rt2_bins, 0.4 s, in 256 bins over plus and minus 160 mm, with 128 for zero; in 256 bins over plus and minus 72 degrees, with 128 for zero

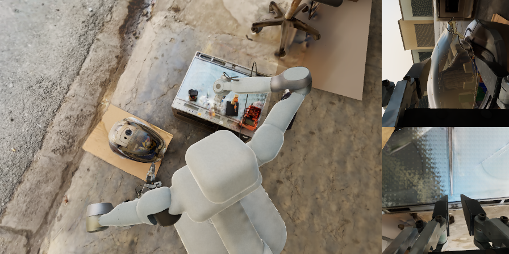R 456 -418 298, 31 -43 -85, 82 57 1, 18. L 246 239 189, 76 -63 -13, -11 7 -99, 57. Camera 23 89 1531, 23 -13 -96, -49 -87 0

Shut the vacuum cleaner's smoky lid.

0 128 128 128 128 128 128 210 109 145 147 128 128 128 109
